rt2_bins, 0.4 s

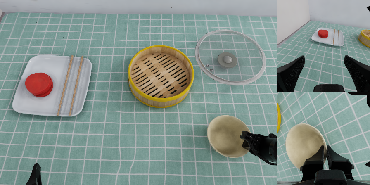R 269 -282 52, 36 17 -92, -39 -87 -31, 6. L 167 330 120, 92 14 -37, 18 -98 9, 100. Camera 86 29 683, 48 1 -88, 2 -100 0

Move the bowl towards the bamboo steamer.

0 129 129 149 127 128 127 255 128 128 128 128 128 128 0
